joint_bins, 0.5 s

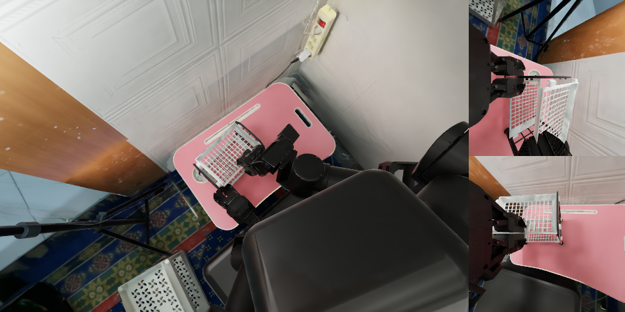R joints 11 -19 34 -110 -110 -30 -62, 298 -93 200, 26 20 -94, -96 -6 -28, 2. L joints 0 8 -65 -59 39 -21 50, 294 23 109, 76 7 -64, 10 -99 1, 5. Camera 173 48 1153, 18 -14 -97, -65 -76 -1

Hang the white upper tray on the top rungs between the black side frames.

115 134 154 144 154 102 123 0 127 129 126 128 130 126 127 0
